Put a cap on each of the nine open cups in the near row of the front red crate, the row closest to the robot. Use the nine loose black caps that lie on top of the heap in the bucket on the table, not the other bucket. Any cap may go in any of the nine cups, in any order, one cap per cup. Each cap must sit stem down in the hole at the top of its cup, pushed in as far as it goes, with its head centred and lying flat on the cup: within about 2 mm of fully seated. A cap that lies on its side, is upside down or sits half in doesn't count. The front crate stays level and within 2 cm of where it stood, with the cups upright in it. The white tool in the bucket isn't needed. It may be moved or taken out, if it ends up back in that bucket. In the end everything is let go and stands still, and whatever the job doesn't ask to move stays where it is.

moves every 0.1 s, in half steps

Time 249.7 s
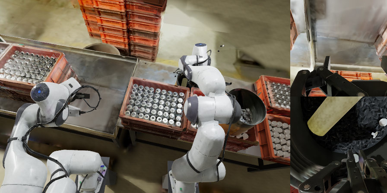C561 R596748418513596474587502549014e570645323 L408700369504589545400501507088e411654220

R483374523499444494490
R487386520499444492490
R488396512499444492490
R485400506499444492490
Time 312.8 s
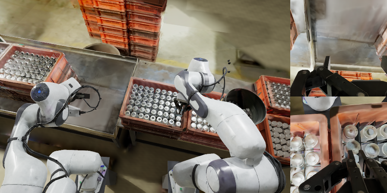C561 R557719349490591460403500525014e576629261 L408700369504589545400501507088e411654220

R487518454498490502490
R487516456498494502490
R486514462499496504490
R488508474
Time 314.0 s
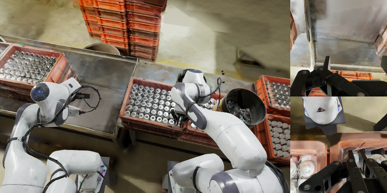C561 R553725335491588454402501521014e577630254 L408700369504589545400501507088e411654220

R496496511507502503490
R496494513507502503490
R496492515507502503490
R496492515507502503490
R496492515507502503490
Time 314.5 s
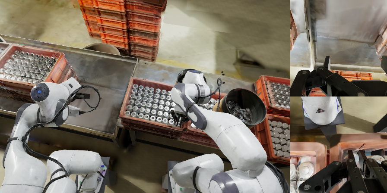C561 R553726335490588454402500522014e577630253 L408700369504589545400501507088e411654220

R498494514507502503490
R500494510
R501496508
R501498504
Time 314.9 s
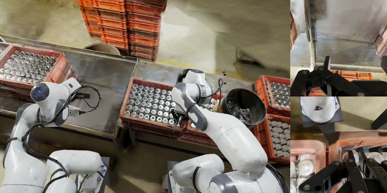C561 R553725336489589456403499523014e577630252 L408700369504589545400501507088e411654220

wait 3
R500506500498500498490
R500510500496500499490
R500514500493500497490
R502518498491500497490
R502518498491500497490
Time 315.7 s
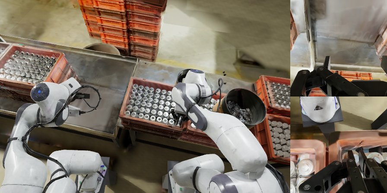C561 R553725336489589456402499522014e577630252 L408700369504589545400501507088e411654220

R502516498491500497490
R502514500493500497490
R500512500
R500510502
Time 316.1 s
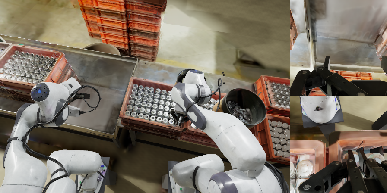C561 R553726336489589455402500522014e577630253 L408700369504589545400501507088e411654220

R500510502
R500508502
R500506502
hold
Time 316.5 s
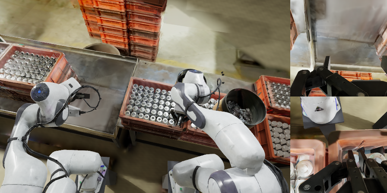C561 R553727336490588454402500522014e576630254 L408700369504589545400501507088e411654220

hold
hold
hold
hold
hold
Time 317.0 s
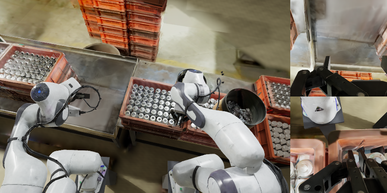C561 R553727336490588453402500522014e576630255 L408700369504589545400501507088e411654220

R502502500500500498514
R502502500500500500510
R502502500500500500510
hold
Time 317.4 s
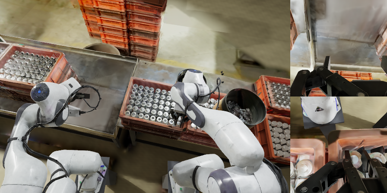C561 R553727336490588453402501522024e576630255 L408700369504589545400501507088e411654220

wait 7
R503482504
R502460510
R482434527504500499500
R462410542506500497500
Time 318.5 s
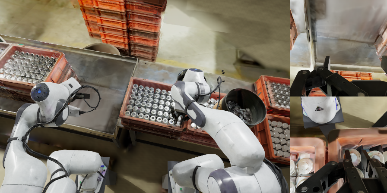C561 R553724338490588454402500522024e576629256 L408700369504589545400501507088e411654220

R437410551508500497500
R417422552506500497500
R413438548504500499500
R412446546504500499500
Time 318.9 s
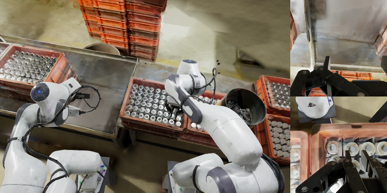C561 R543716345491591459402501521024e575629259 L408700369504589545400501507088e411654220

R412448546504502499500
R414448548506502499500
R411446549508502499500
R409446551508502501500
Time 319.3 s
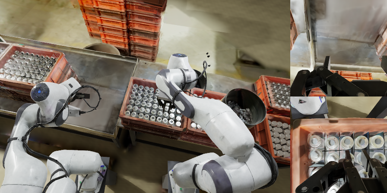C561 R532711351493592461402501521024e572628265 L408700369504589545400501507088e411654220

R413448548508502501500
R420452543506502501500
R431456537
R440458532504502501500
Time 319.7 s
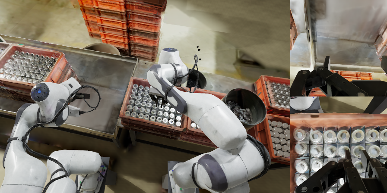C561 R522708357494593464402501521024e569627271 L408700369504589545400501507088e411654220

R448462527
R458464517
R461466512
R467466509
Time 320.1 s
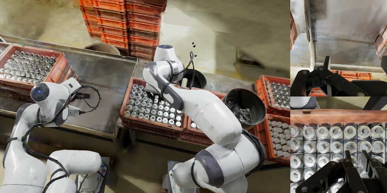C561 R518706361494594466402502521024e567627274 L408700369504589545400501507088e411654220

R467466507
R467466507
R466466505501502504500
R468466505
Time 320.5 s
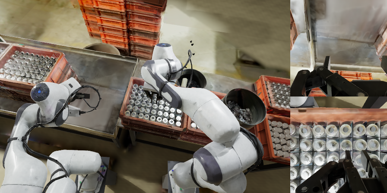C561 R515705362494594466402501521024e566627276 L408700369504589545400501507088e411654220

R474468502
R478470500
R481472497
R483472495
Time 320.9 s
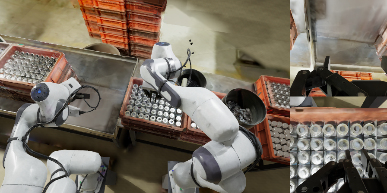C561 R514704363493594466402500521024e566627277 L408700369504589545400501507088e411654220

R487476494
R493484495
R497492496
hold
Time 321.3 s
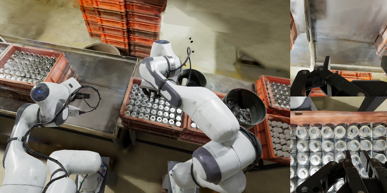C561 R512701363492594466402500522024e566627277 L408700369504589545400501507088e411654220

hold
hold
hold
hold
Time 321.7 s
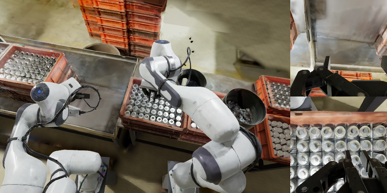C561 R512701363492594466402500522024e566627277 L408700369504589545400501507088e411654220

hold
hold
hold
hold
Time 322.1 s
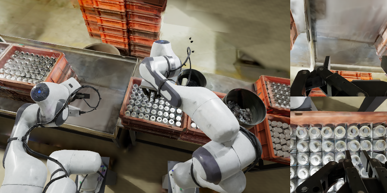C561 R512701363492594466402500522024e566627277 L408700369504589545400501507088e411654220

hold
hold
hold
hold
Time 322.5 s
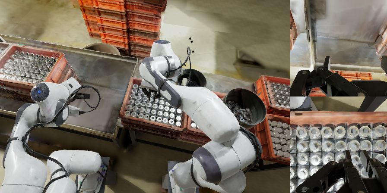C561 R512701363492594466402500522024e566627277 L408700369504589545400501507088e411654220

done
